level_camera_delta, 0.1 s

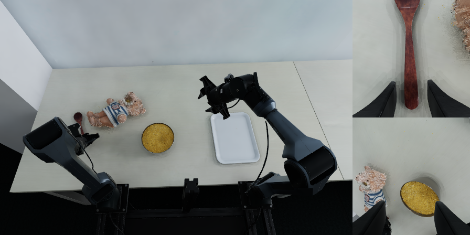R 102 644 428, -37 89 27, 51 44 -74, 49. L -458 907 403, -28 76 59, 90 0 43, 35. Camera 931, -1 87 49, 100 1 0

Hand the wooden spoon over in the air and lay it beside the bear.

R500500500500500500501 L496444506515499512501
